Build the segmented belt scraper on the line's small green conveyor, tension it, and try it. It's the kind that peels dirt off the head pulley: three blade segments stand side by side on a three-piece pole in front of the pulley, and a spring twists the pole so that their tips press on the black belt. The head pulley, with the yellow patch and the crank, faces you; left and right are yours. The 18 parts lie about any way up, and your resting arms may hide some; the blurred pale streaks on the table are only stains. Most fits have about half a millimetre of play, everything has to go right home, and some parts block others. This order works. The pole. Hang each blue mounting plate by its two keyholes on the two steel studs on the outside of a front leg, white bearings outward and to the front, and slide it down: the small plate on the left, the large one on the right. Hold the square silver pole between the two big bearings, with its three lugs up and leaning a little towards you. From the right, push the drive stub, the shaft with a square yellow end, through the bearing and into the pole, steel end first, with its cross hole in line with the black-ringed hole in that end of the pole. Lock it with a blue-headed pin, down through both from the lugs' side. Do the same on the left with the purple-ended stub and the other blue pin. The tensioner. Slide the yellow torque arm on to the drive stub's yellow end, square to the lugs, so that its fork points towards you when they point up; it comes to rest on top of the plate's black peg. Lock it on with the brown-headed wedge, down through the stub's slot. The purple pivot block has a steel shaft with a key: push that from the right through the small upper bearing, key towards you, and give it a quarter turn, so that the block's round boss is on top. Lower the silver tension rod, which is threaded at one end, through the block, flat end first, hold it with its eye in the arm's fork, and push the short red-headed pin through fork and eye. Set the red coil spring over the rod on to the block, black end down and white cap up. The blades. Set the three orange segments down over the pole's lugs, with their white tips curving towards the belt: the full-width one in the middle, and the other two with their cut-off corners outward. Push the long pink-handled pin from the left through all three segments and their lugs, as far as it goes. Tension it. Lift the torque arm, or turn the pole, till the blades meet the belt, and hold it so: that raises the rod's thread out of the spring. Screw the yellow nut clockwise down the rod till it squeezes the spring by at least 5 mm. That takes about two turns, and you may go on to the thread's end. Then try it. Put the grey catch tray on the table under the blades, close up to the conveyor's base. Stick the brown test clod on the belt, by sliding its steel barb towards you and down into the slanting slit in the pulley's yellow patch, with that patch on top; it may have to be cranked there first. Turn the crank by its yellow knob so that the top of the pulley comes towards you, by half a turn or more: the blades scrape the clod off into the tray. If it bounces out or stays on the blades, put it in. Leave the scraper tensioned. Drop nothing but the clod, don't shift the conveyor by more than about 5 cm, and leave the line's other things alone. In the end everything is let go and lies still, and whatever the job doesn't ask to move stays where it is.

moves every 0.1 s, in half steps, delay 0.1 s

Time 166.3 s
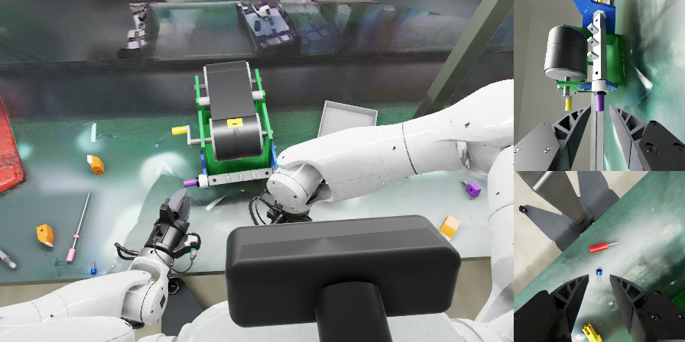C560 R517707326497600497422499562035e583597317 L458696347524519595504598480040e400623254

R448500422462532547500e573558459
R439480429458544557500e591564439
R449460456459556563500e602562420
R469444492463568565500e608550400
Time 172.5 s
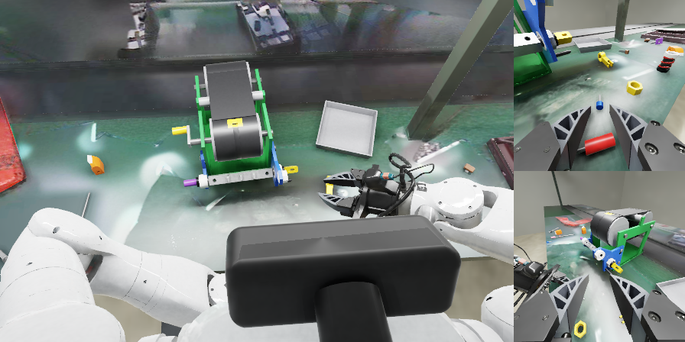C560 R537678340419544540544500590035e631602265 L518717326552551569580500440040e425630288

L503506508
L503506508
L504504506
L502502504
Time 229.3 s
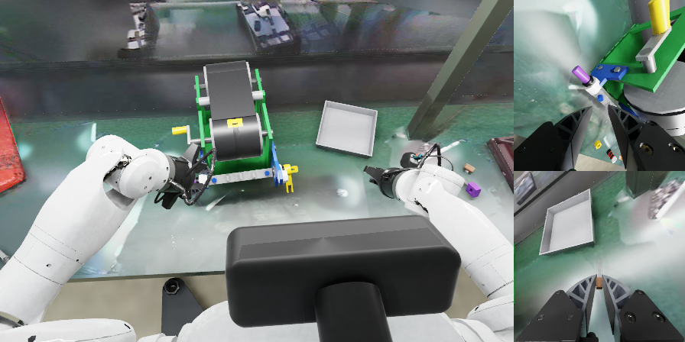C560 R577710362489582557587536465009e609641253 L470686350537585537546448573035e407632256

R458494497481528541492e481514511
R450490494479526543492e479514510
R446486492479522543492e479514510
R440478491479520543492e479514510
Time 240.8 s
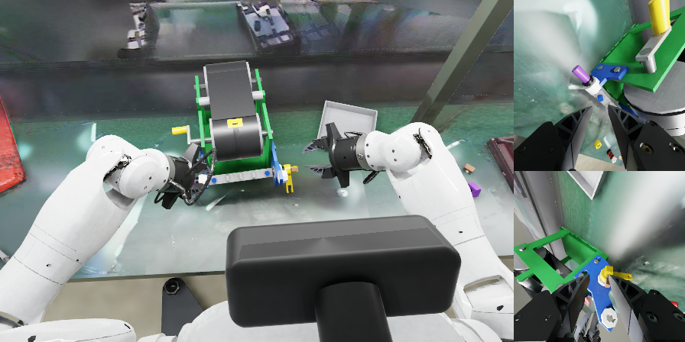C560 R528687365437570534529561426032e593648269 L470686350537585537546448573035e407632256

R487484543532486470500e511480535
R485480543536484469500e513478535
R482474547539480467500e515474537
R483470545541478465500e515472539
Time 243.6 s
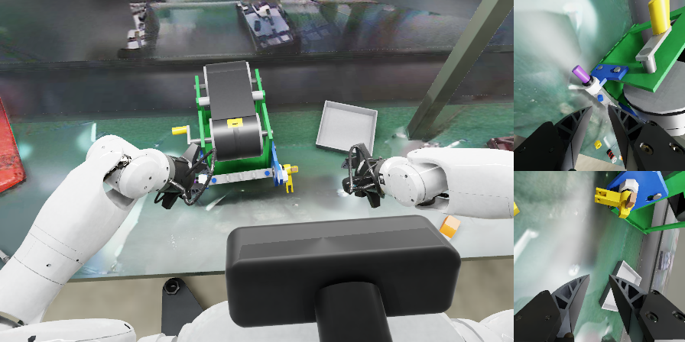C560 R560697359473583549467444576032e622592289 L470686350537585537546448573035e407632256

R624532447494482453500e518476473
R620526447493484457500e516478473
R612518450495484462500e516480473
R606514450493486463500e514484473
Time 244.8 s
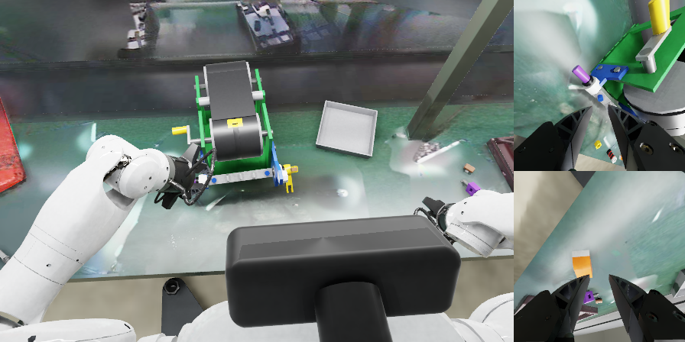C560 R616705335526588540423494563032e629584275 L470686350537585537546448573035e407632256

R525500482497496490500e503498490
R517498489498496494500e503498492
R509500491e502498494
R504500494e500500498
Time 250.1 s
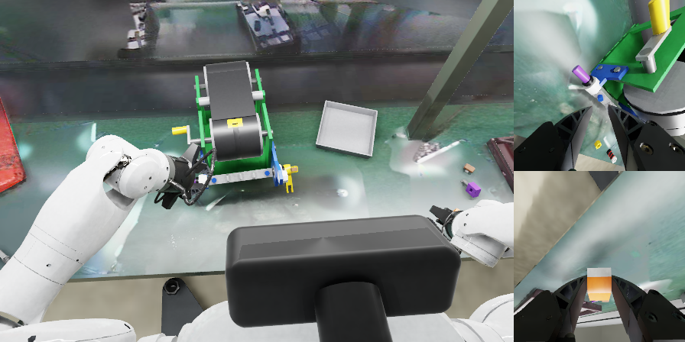C560 R621707332530587540421499562031e630585274 L470686350537585537546448573035e407632256

R357472455507524545490e527532412
R331434455512530555490e525538380
R346400470516528553490e516534369
R389390485517524543490e505524382
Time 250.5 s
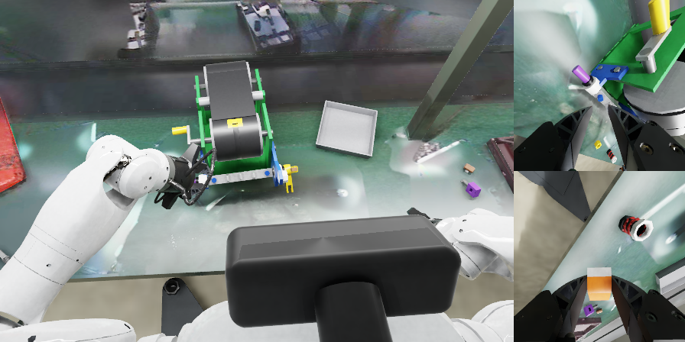C560 R594698324511591541436474573031e633590259 L470686350537585537546448573035e407632256

R430420495514516527490e498518422
R474462500507508511490e499506466
R494490502
hold
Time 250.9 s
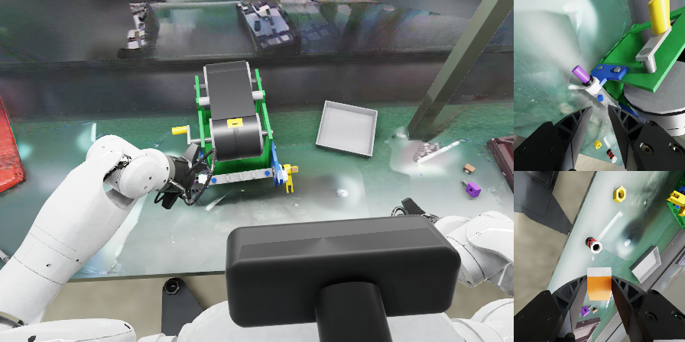C560 R582686322500588547448460576031e634593244 L470686350537585537546448573035e407632256

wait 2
R498500502500498500490e500498502
R494502506500494502490e501496508
R485506511502490504490e503492518
R477510518504488506490e502490530
R464514519501484508490e501488542
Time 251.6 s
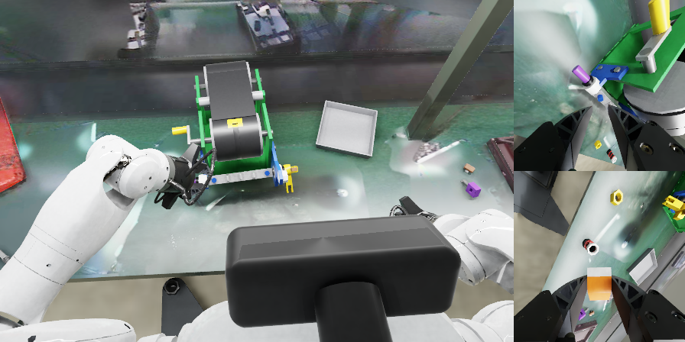C560 R580686324496588548446458573031e634592247 L470686350537585537546448573035e407632256

R452516522503480512490e500488552
R436518525505476518490e497492560
R420520524502476522490e493498568
R400518522502476528490e488508575
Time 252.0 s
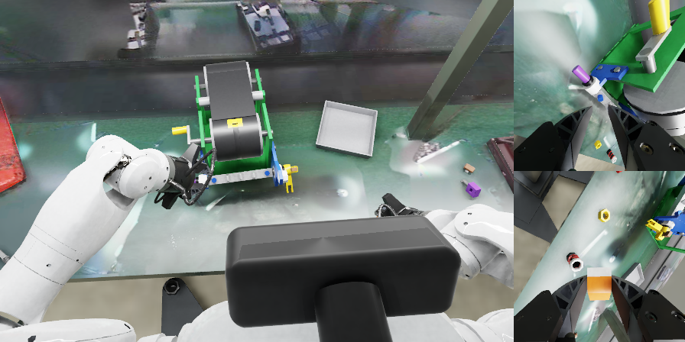C560 R569689328479585548442449564031e634591257 L470686350537585537546448573035e407632256

R378514519503476536490e482518579
R361510511503478542490e476530578
R345500504500480550490e470544576
R334488499498486558490e462556571
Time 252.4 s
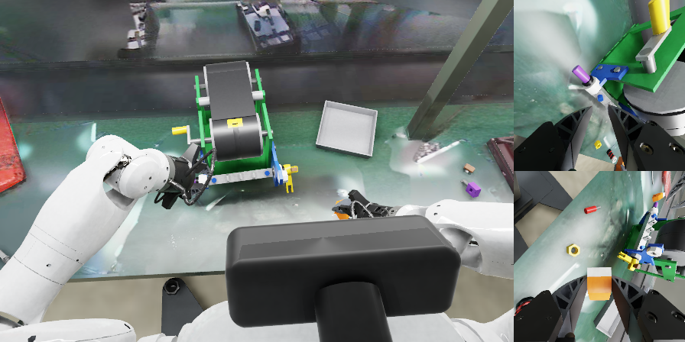C560 R543691332449573545450432554031e630595272 L470686350537585537546448573035e407632256

R332474499497494564490e455568565
R332458497495500568490e450578554
R341446502491506571490e445588540
R357436509488514573490e440594525
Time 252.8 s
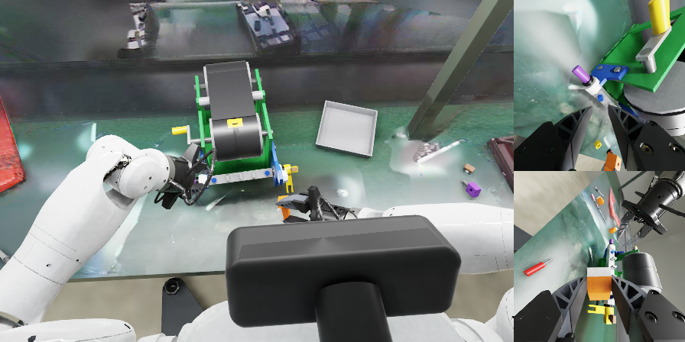C560 R509683332419542542485418555031e621609284 L470686350537585537546448573035e407632256

R382432519484524573490e435598511
R410434527480532573490e432596497
R439444537479540571490e431594485
R467460542475546566490e430590473
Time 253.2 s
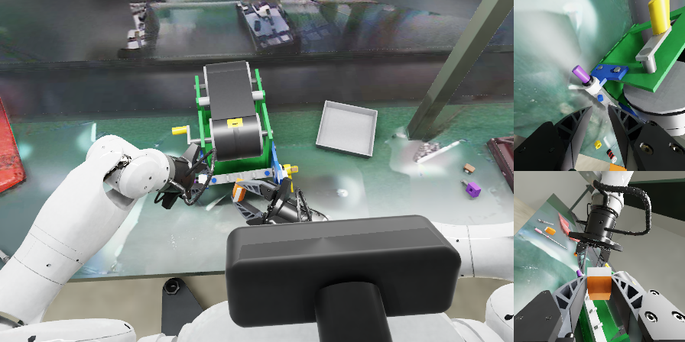C560 R488669337417503556539430561031e608627286 L470686350537585537546448573035e407632256

R493480544473548562490e431582461
R515500541472552556490e433574455
R533522535470552546490e438562451
R538534523471548540490e444552450
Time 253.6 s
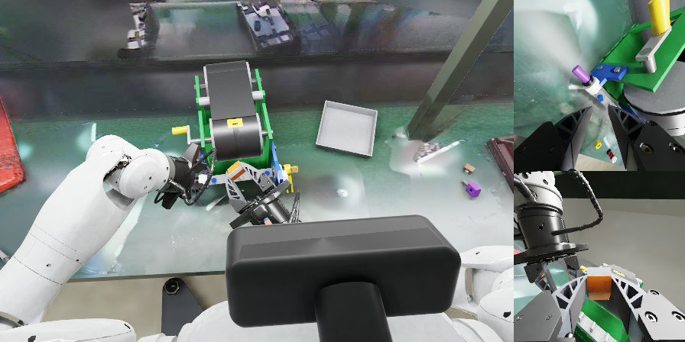C560 R489666346446486583582467548031e595643278 L470686350537585537546448573035e407632256

R545544515471546534490e450542452
R544548505474540526490e457534457
R536544499478532520490e467524463
R528534496485524515490e474516472
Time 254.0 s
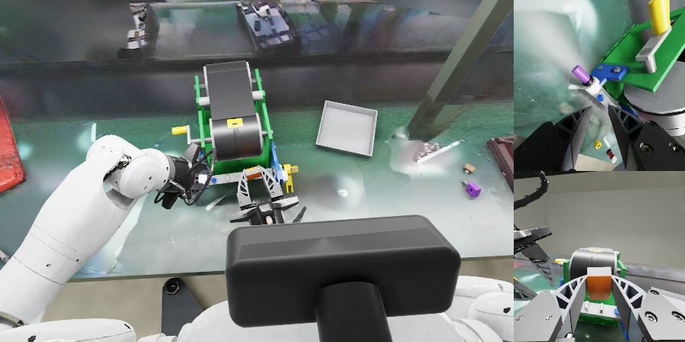C560 R498675349476495597597494524031e586651270 L470686350537585537546448573035e407632256

R516520495491514507490e483510483
R506510498496506502490e492504493
R502504500
hold
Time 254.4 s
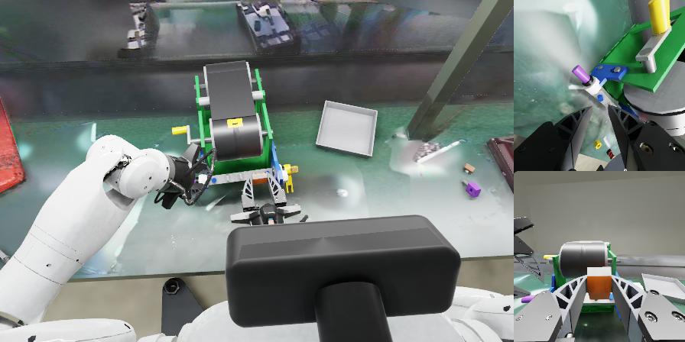C560 R501679348485499599599500515031e583653266 L470686350537585537546448573035e407632256

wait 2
R480500502e478506500
R439500507e440514499
R427496508e430516501
R456496505e460508501
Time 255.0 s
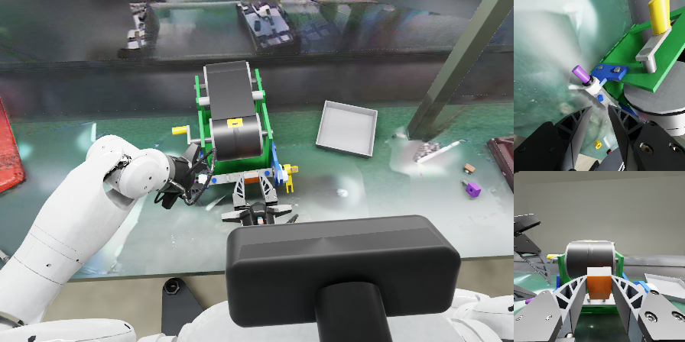C560 R494679349485500599599500515031e578654266 L470686350537585537546448573035e407632256

R488498501
hold
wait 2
R500504506
R499510508
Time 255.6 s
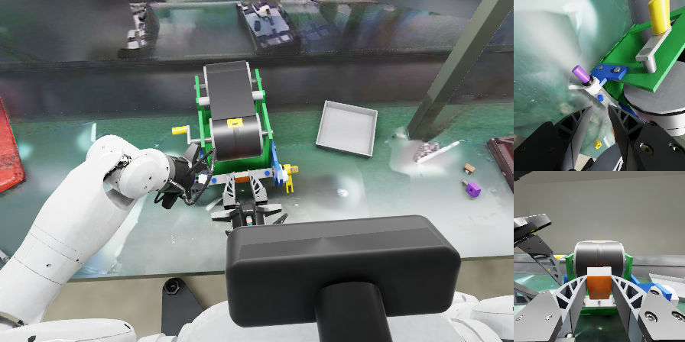C560 R491679349485500599599500515031e573655266 L470686350537585537546448573035e407632256

R499512508
R497510508
R497510508
R497510508
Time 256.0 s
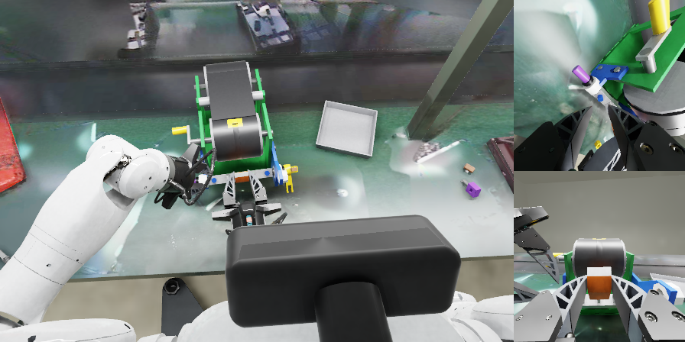C560 R491681351485499599599500515031e572655267 L470686350537585537546448573035e407632256

R498510506
R500506504
hold
hold
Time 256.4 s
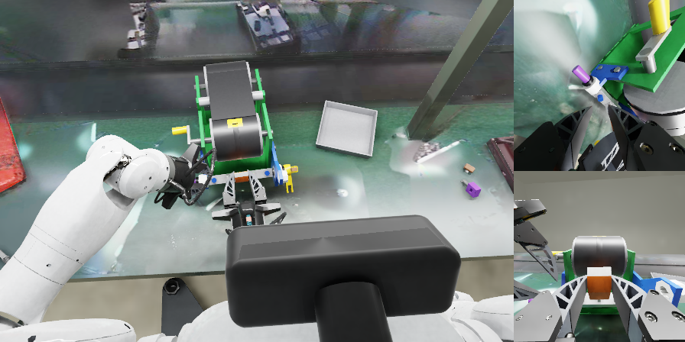C560 R490683352485499599599499515031e571655267 L470686350537585537546448573035e407632256

hold
R500506504
R500510506502500502490
R500510504
R498510504
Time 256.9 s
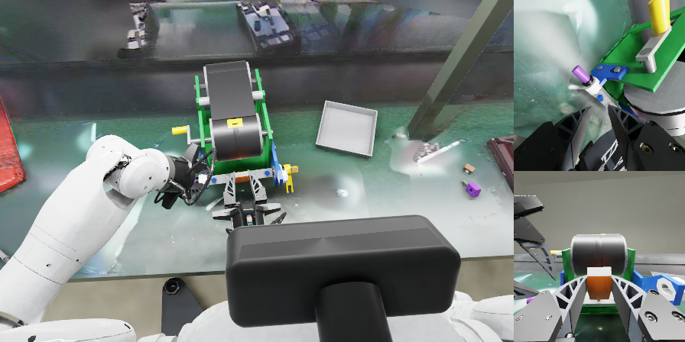C560 R491684352485499599599500515031e571655267 L470686350537585537546448573035e407632256

R498508506
R497508508
R498506504
hold
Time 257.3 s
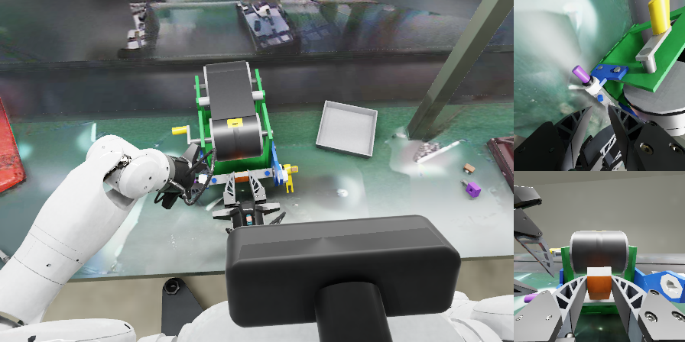C560 R490686353485498599599500515031e569655268 L470686350537585537546448573035e407632256

hold
hold
R500504502
R500510506
R499512508
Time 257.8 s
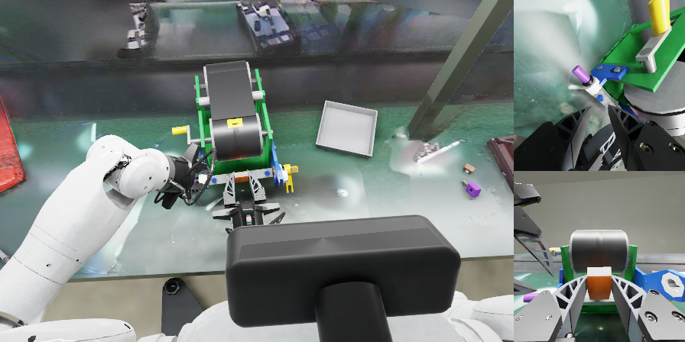C560 R490687354485498599599501515031e569655268 L470686350537585537546448573035e407632256

R500510506
R500506504
R500508504
R498510506
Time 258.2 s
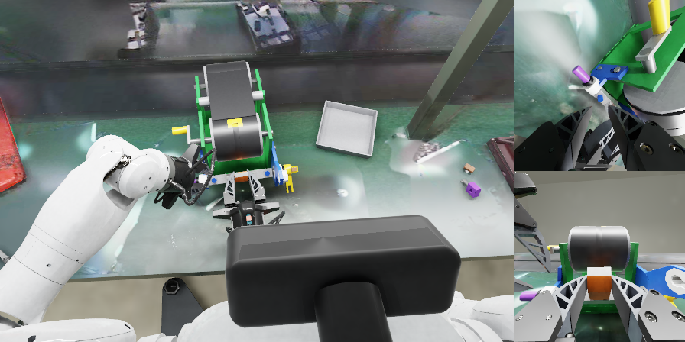C560 R490688355485498599599500515031e568655268 L470686350537585537546448573035e407632256

R498508504
R500504502
hold
hold
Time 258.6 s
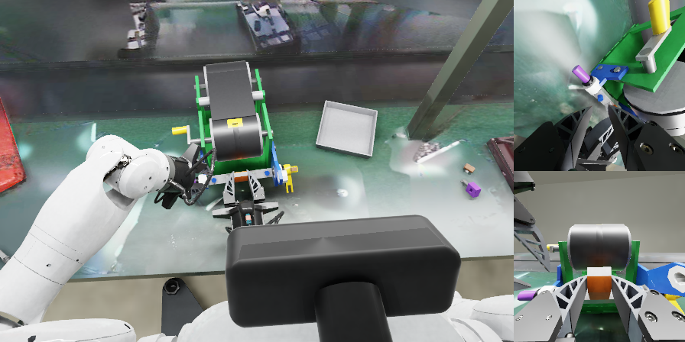C560 R490689355485498599599501515031e567655268 L470686350537585537546448573035e407632256

hold
hold
R502502500500500500516
R502502500500500500516
R502502500500500500514
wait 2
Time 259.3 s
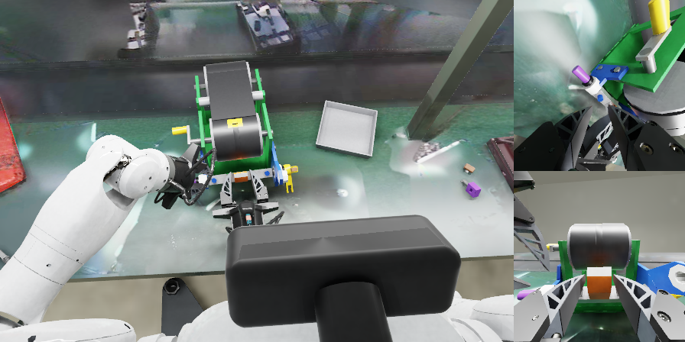C560 R490690355485498599599501515045e567655268 L470686350537585537546448573035e407632256

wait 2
R503500486
R504500472
R503504464
R501504466
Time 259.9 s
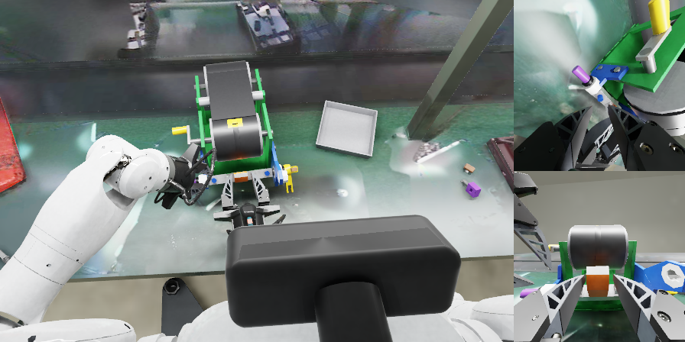C560 R491689353485498599599501515046e568655267 L470686350537585537546448573035e407632256

R502502472
R502502476
R502502480
R500502480
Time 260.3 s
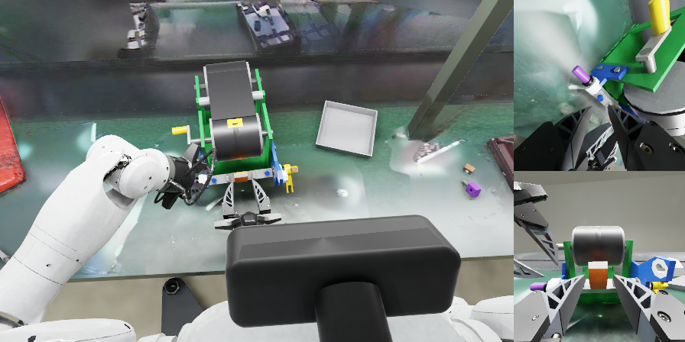C560 R491689348485498599599501515046e569656265 L470686350537585537546448573035e407632256

R499502482
R499502482
R501502482
R501502486
